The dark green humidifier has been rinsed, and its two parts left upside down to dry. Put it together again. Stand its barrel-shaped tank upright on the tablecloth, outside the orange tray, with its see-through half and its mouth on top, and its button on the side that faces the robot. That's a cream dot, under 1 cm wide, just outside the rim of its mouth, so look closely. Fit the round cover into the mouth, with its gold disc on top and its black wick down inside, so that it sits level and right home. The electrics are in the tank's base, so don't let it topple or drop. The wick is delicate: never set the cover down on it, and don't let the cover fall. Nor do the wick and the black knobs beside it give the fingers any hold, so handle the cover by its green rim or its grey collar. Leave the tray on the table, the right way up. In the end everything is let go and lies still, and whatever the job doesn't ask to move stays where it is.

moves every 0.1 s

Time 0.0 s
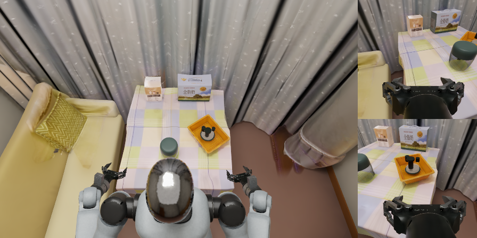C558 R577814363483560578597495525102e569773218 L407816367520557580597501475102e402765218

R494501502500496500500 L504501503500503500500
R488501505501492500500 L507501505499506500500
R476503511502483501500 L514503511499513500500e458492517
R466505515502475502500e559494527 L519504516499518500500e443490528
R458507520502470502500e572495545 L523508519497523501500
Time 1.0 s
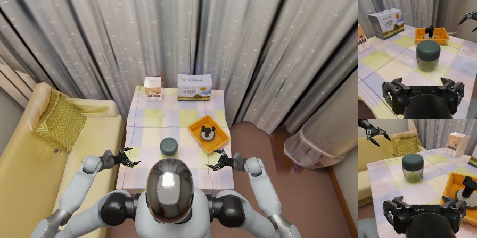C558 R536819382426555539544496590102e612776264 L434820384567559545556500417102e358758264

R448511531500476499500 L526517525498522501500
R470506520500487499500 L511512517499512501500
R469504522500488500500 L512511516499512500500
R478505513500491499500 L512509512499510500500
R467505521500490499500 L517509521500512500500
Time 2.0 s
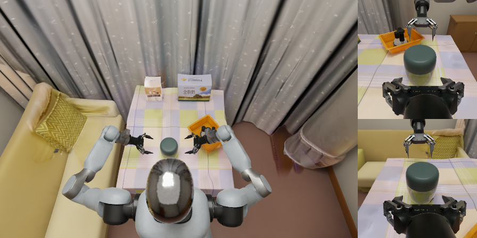C558 R500827403419559501498496600102e596788321 L456831401581558504506499400102e368775314

R494503506 L502505506e502497512
R498501502 L501502502e498494505
L497502500
hold
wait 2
R494505500 L505505501
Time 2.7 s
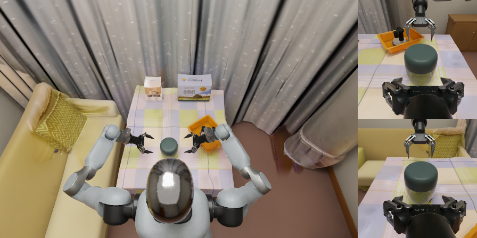C558 R498827404419559500498496600102e595787324 L456832402581558503505498400102e369774317

R489510499 L511510501
R481519497 L519519499
R477525496499499500500e489505506 L523524499
R476523495e488504507 L525523498e509507506
R479518498 L523518500e507505506
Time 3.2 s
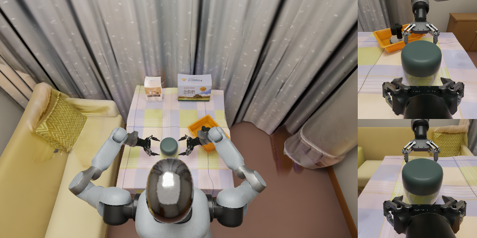C558 R488836404419559499497497600102e591789326 L466841402581558503505498400102e373778319

R484509499 L516508501
R489504498 L511503500
R495502500 L505500501
R498502499 L504500500
R499501500500500499484 L504500499500500501484
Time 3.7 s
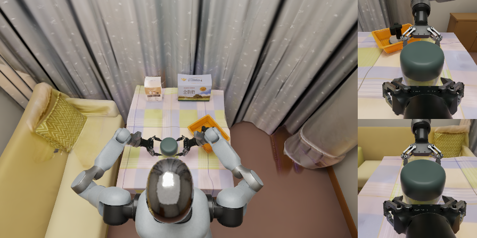C558 R484838404419559499497497600100e588790327 L470843402581558503505498400100e375779320

R498501500500500499484 L505500499500500501484
R497500500500500500488 L505499499501500500489
R494500498500500500492 L507498500501500499494
R494500498500500500492 L507498500501500499494
R494500498500499501493 L507498500501500499494
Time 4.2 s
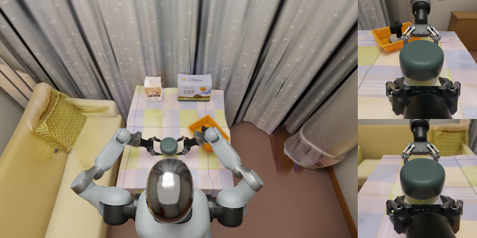C558 R484838404420560499497497600094e588790327 L470843402580559504506498400092e375779320

R494500498 L507498500501501499504
R494500498 L507498500
R494500498 L507498500
R494500498 L507498500
R494500498 L507498500
R494500498 L507498500
R494500498 L507498500
R494500498 L507498500
R494500498 L507498500
R494500498 L507498500
R494500498 L507498500
R494496498503500501490 L507495500502500499500
R494492498505499501490 L507491500505500499500
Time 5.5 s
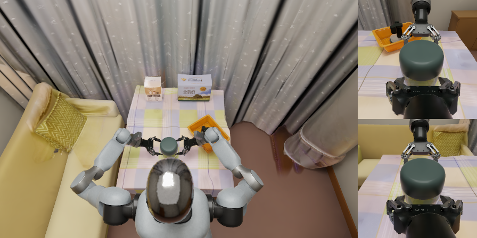C558 R485838404420560501497495600092e589790326 L469843403580560505506500400092e374779319

R494483497510498502490 L507482499511500498500
R493474497515498502495 L507473498516501498500
R492467494522497503500 L506465496522501499500
R492463494526497504500 L506460495527501499500
R490464491529496504500 L505460492530502499500
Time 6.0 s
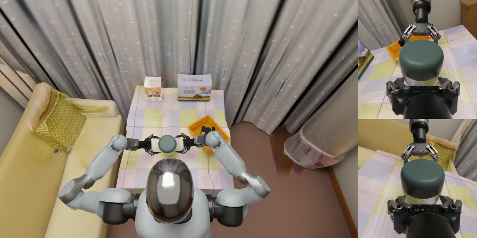C558 R483825405419554521495458591090e596790318 L467831405580553528508537407090e365773306

R489465490531496504506 L504461491531502499500
R488468487530496505500 L504465488531502499500e486483462
R487471486530495505500 L503468487531502499500e490485464
R486476485530495505500e503507471 L502472486531502500500
R486478485530496505500e499509471 L502474485531502501500
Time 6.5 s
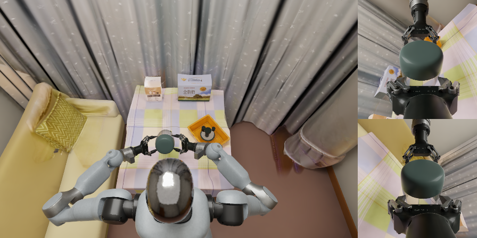C558 R480812402415532542494414551089e601790304 L463816404579529553507583444090e357764288

R485482484529496505500 L501478484530501501500
R485484483529496506500 L501481484530501502500
R486490482529496506500 L502487483530501502500
R485494481529496506500 L501491483529500502500e516523475
R485499479528495505500 L500496484529503503500e518527482
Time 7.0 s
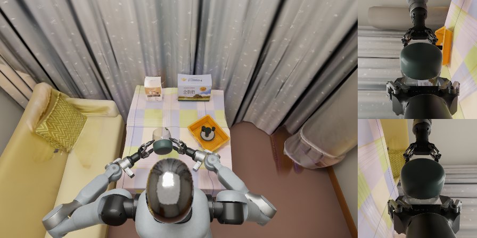C558 R476806398413499549498400494089e599794295 L460808400579499562501600500090e360768277

R485501478528493505500 L500499485529505504500
R485507477529489502500 L500504487529510506500
R486512478529485499500e486507522 L501508487529514508500
R487516480529482495500 L502512488529518511500
R488519482530480492500 L503516488528520514500
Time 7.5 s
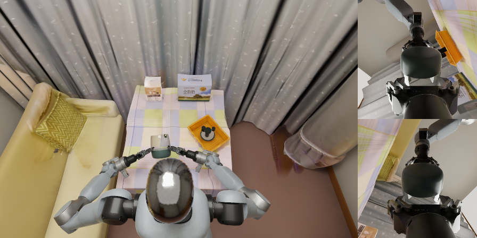C558 R474811390404482520503420441090e594795303 L459810393592484535494584554091e366778284

R489521485531481489500 L503517490528519516500
R490522487531483487500 L504519491528517517500
R492525490532485485500 L506524491528516519500
R493525492533487484500 L506525492528515521500
R494525493531490484500 L506526494527512520500
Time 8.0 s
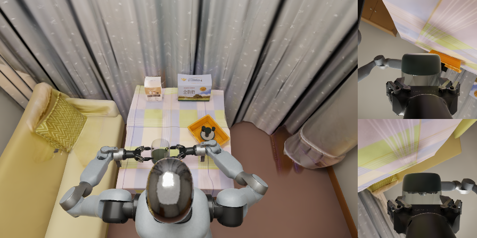C558 R473827387401512490505464407091e594789321 L458824389599511504491541591091e367778300

R494525494530492484500 L507527494526510519500
R495523495526494486500 L508526495522507517500e491487505
R494519495522496489500 L508521497519505514500e491487502
R494514494515498493500 L508516496513504510500
R494509494509498496500 L508510496508503505500
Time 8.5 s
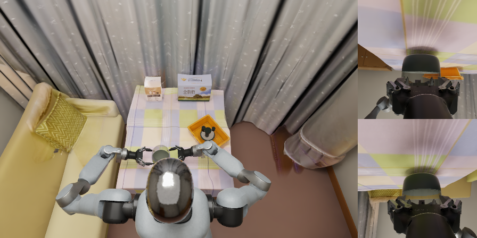C558 R474841387408540494506500400090e597785323 L458838388593538504493506600090e364773302

R494504495505498499500e503493507 L508506497505502501500
R494501495e502493508 L509503497
R494499496 L509502498
R494499496 L508501498
R493498496 L508500498
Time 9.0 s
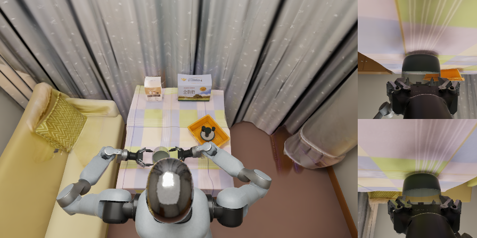C558 R474844387409541495507502400089e598783325 L458841387592539504494503600090e364774302

R494498496e500495506 L508500498
R494498496e501495506 L509500498
R495498496 L510498498
R495498496 L510498498
R495498496 L510498498
R495498496 L510498498
R495498496 L510498498
R495498496 L510498498
R495498496 L510498498
R495498496 L510498498
R495498496 L510498498
R495498496 L510498498
R495498496 L510498498
R495498496 L510498498
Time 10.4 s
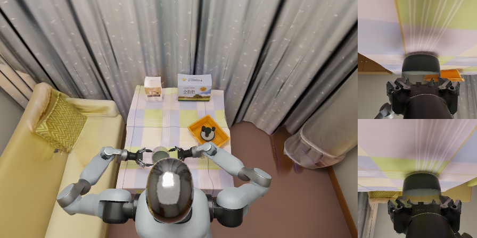C558 R473844387409541494507503400089e599782326 L458841387592539504494503600090e364774302

R498499498500500500514 L505499499500500499514
R500500500500500500512 L500500500500500500512
R500500500500500500509 L499500499500500500509
hold
R504498501 L498499500
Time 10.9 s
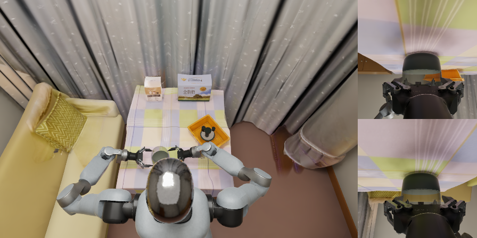C558 R473844387409541494507502400101e599781326 L458841387592539504494503600101e364774302

R508496501 L497498500
R518491502499501500500e514487498 L492497499
R524487504498503501500e519484495 L488495499
R535483507491509501500 L485495499
R542479508484515502500 L484494499
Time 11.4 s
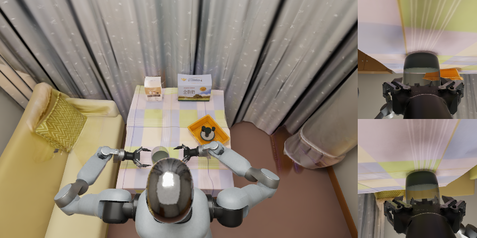C558 R485837388408538499497491400101e607775322 L453839387592538504494504600101e362771301

R548477512477523502500 L485491499500498501500
R550476513471528503500 L486488499501497502500
R549477512468529505500 L493481498502494504500
R548480513467530507500 L498476498502491505500
R545484513467530509500 L505471495503489506500
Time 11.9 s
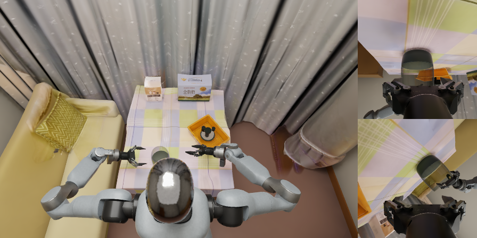C558 R510825395410535528456437436101e621764304 L446832388587545518480500598101e355757295

R543488513466529510500 L508470495503488507500
R540492514466529511500 L511470494502488507500
R538494516468529512500e509486478 L512472496502487507500
R534498515468528514500e506491482 L513478495501486507500
R532501516468528515500 L514482496501486507500
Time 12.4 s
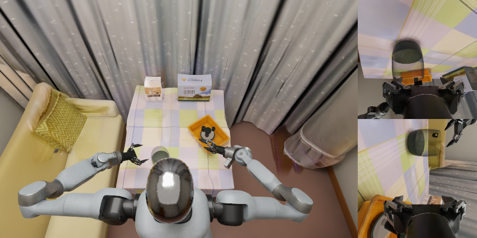C558 R529820404423538552464408514101e626757293 L446820391570556544453491588101e348727293

R530506517469528516500 L514487497500486506460
R527508518470529517500 L514491499500485506460
R524512518470529518500 L514496501500485505460
R522513518471529520500 L516497503500485504461
R519518520472530521500 L513498506501486504473
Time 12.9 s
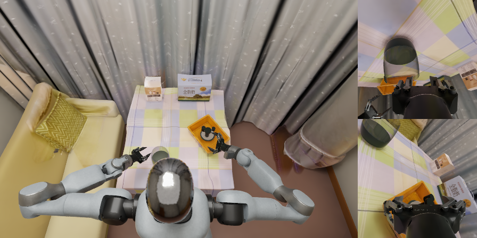C558 R542824415441546567522429567101e626758292 L448819394547563562431483570041e348730292

R518522520472530521500 L513498507501488503486
R514525520473530522500e484534499 L510499505501492501500
R513526522474531522500e479541500 L508498503501495500500
R509526519477528520500 L503500502e504517496
R508522518481524517500 L503498500
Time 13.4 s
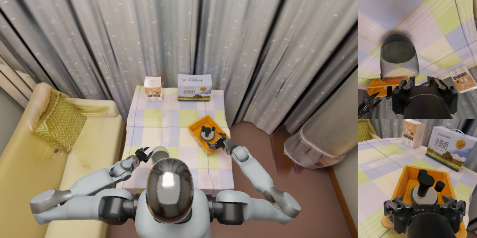C558 R549836426458558570578483560101e618773293 L451819396537564567423481561033e351747289

R506516512487517512500 L501498500
R504510509492511507500 L502498500
R503505504496505503500 L502498500
R501501502 L502498500
R502499501
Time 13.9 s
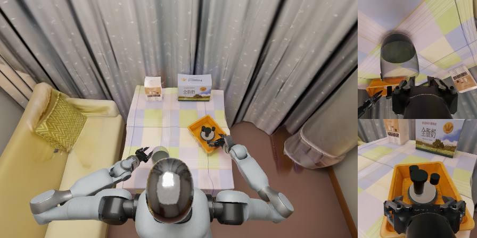C558 R551840429462561569586497550101e613780295 L451819396537564567423481561033e351748289

hold
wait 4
R498505505 L502504503
R495509510 L505507507
R490517517500499500500 L506515512500501500500
R487521522 L507519515500502501500
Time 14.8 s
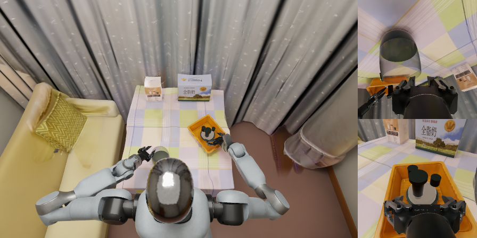C558 R549845435462561569586497551101e610782299 L455822399539563567425480563033e353755289

R488520521500499500500 L503521512
R490516517e489506520 L501518508
R494511512 L499515503
R496508508 L498511501e499499504
R497505505 L498507501499500500467e498495505
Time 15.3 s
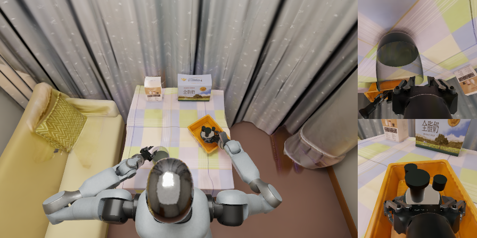C558 R545851441461562569586497551101e605786307 L457828402539563566425480563027e356762291

R498502502 L497505501499500500467
R498501501501499500464 L497503500500500500480
R498501501501499500464 L497504499500500501493
R499502500500500500474 L497504500499500501493
R499501500500500500474e502497503 L496504500499499501493
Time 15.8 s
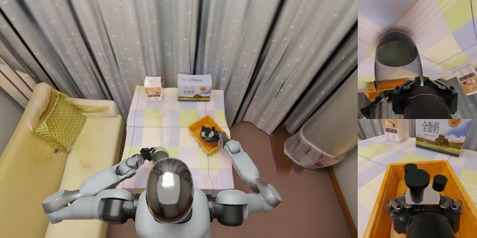C558 R545851442460561569585497552091e605786307 L457828402540563566425481564008e356761292

R499501500500500500474e503496503 L496502500
L497501499499500499493
R501494500 L498499499497500498493
R501486500 L499497499497500497493
R500480501 L500495500
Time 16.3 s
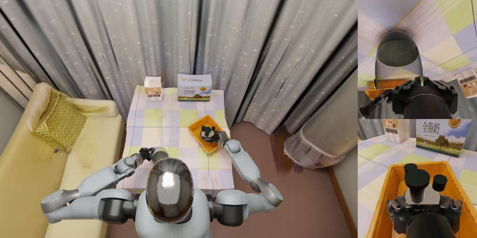C558 R545849441461562568585497552091e606784307 L456828401541564564424485564007e355759292

R499478502 L500495501499500498493
R499485502 L501495501
R500492502 L501496502
R500498500 L502496502
L502496502e499497504
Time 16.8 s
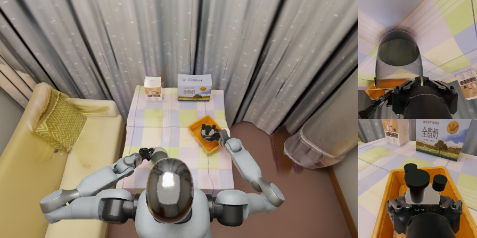C558 R545844442461561569585497552091e607783307 L455828401542565563424487564007e355758292

L502496502e499497504
L502496502
L502497501
L501497501
L501497500
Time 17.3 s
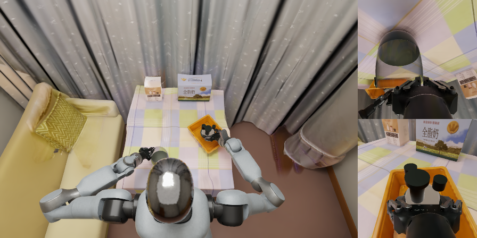C558 R545844442461561569585497552091e608783307 L456827402542564564424487564007e354758292

hold
hold
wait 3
R500494500 L502500501500503500494
R500489500 L503500502500506500494
R499479498500499500490 L503501504500511501494
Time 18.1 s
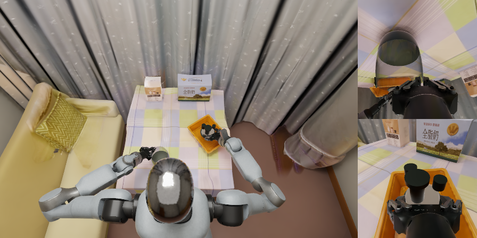C558 R544841441460561568585497552091e609782307 L458826401548564560429487570007e354756294

R497471496501498501490 L504503505500516501494
R489468486504495502490 L504503506500519501494
R482472475505492503490e518482487 L502504507500519501494
R472486460504490503490e518483481 L500505507500514501494
R467496451504489502490 L499506506500509501494
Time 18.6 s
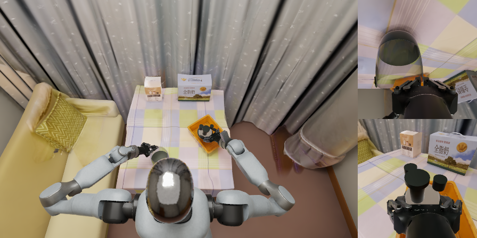C558 R536828430450554568579496562091e615775301 L463827402564564543455486588007e354755299

R462507446501490501490 L500507502499505500494
R462511447499492500490 L498506502
R460514449498495498490 L498505501
R461517449496497497490 L498505500
R464521455495498497490 L498505500500500501526
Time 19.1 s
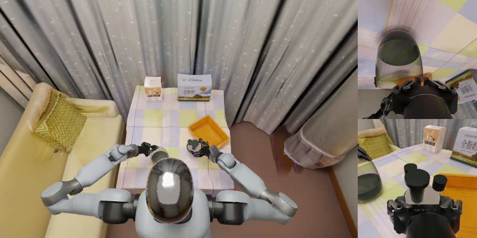C558 R517834406446557562573495569091e616776293 L463828403565564541457486589009e355757300

R469525462496499497490 L498505500500499501526
R479529474497499498490 L498505500499499500520
R486531483497499499490 L499505498499500500505
R496528494 L496502497
R499525497 L493500495
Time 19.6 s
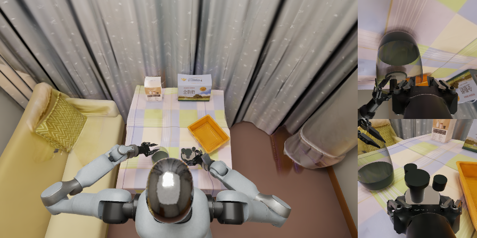C558 R509847398447561559572496569091e612781291 L462828403565564541457486589031e354754299

R501518498 L488491492
R501512498 L484485488
R500506498 L473485481
R500505498 L466486474
R499504498 L462491473
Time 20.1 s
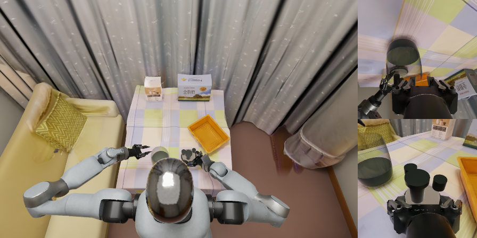C558 R509851398447561559572496569091e611782291 L449820395565563542457486589031e349734294

R499504498 L463495473
R499503498500500500514 L472501478
R500502498500500499511 L481503484
R500502498499500499509e502497504 L491502492
R499502499e502497504 L496502497
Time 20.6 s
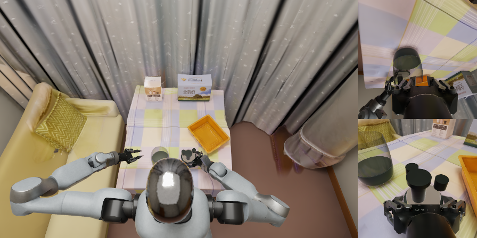C558 R508851397447561559572496569101e611782291 L439819387565564541457486589031e349714293

R501500501502500501500 L499502498
R501500500503500503500 L499502498
R503503497505500506500 L499502499
R503501498509500509500 L499502499
R505505496510500511500 L499502499
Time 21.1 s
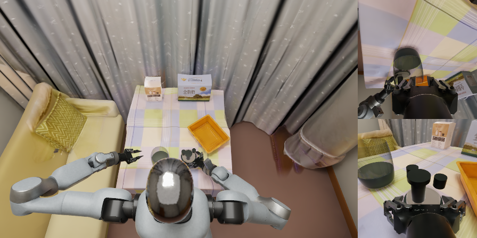C558 R508850397440547565572496569101e611782288 L439819387565564541457486589031e349713293

R505504496512499513500
R506506496511500512500
R505507497509501510500
R503505498506500507500
R503504499503500504500
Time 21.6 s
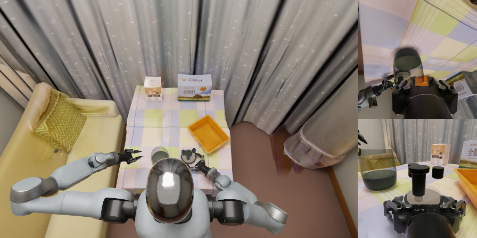C558 R510851395433524570572496569101e609785284 L439819387565564541457486589031e349713293

R502501501
hold
hold
hold
R500499501
R500500501
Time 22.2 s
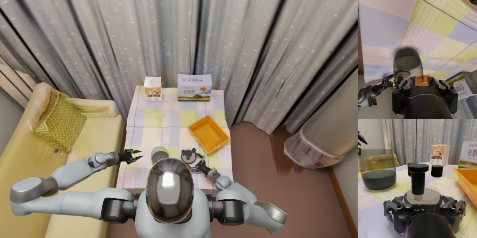C558 R511851395433523571572496569101e608786284 L439819387565564541457486589031e349713293

R500501502
R499501502
R500501501500500501463
R500500500500500501463
R500500500500500500473
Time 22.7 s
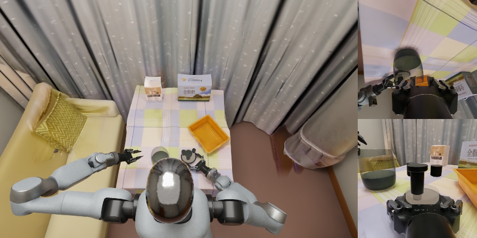C558 R511852395433523571572497569092e608786284 L439819387565564541457486589031e349713293

R500500500500500500473
R500500500500500500473
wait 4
R500494500
R500488500
R500478500
R500471500
R500474500
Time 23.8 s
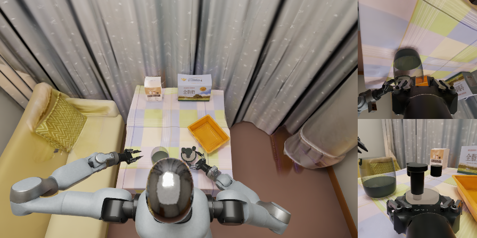C558 R510843396433523571572497569092e611782284 L439819387565564541457486589031e349713293

R500480500
R500491499
R500497499e499501495
hold
hold
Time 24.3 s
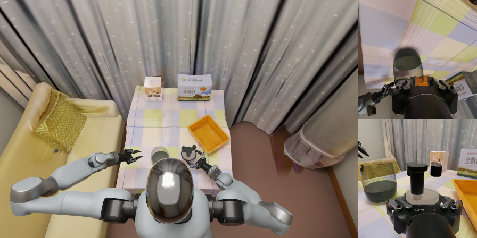C558 R511839396433523571572497569092e612781283 L439819387565564541457486589031e349713293

hold
hold
R498496499504499497490
R497491499508498495490
R494481498515496491490
R491474496521494487490
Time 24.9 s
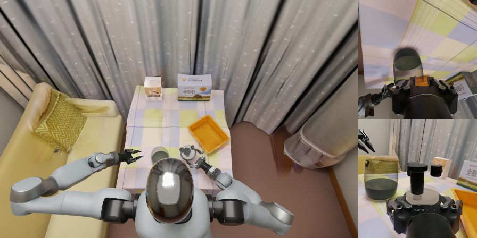C558 R508834395432519571567476570092e613780282 L439819387565564541457486589031e349713293

R487466495526493485490
R486461495530492482490
R485460495531493481490
R485462496532494481490e500500496
R483465495532495482490e497504496
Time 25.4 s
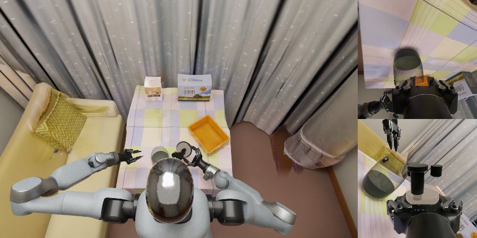C558 R500816391428505569538420547092e615777283 L439819387565564541457486589031e349713293

R485467497532496483490
R483469495532497482490
R483470496532498482490
R480471494532498483490
R480473495532498482490
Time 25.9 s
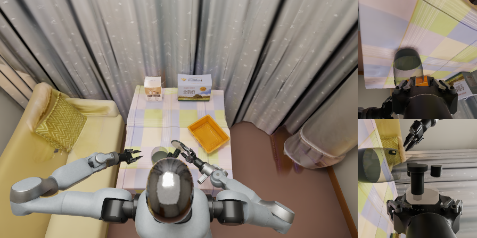C558 R491803388424493564502400491092e614779284 L439819387565564541457486589031e349713293

R478477495532499482490
R478479496533500483490e489513504
R477483495533501483490e487516504
R478486497532502483490
R475491496532502483490
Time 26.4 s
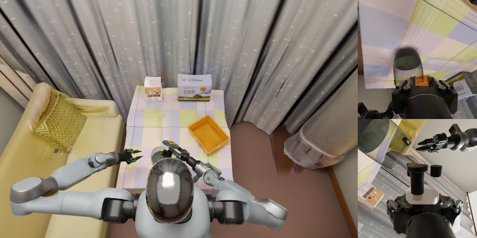C558 R479795386420484558468430436092e609785288 L439819387565564541457486589031e349713293

R475494496533503483490
R473500496532503483490
R471504497532503484490
R473506498529503486490
R476509498524503487490e479517503
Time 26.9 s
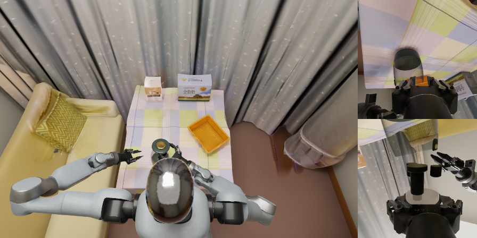C558 R465797385417478551450490414092e600793294 L439819387565564541457486589031e349713293

R484507499516502491490e484512500
R490505501510502495490
R496504502505501497490
R499502501
hold
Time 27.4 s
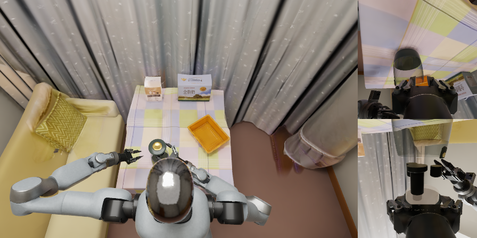C558 R462798385416478549449505414092e596796294 L439819387565564541457486589031e349713293

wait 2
R501503501
R502505501
R503510502
R503513502
R502518501
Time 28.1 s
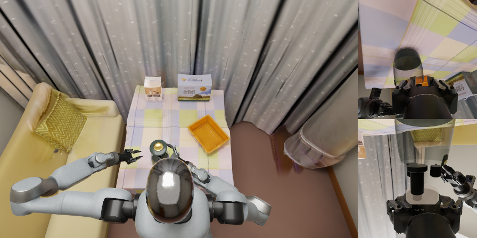C558 R463802386416478549449505414092e596796294 L439819387565564541457486589031e349713293

R500521500
R499526500498500498490
R499529499498500497490
R499526499497500495490
R499524498495500493490
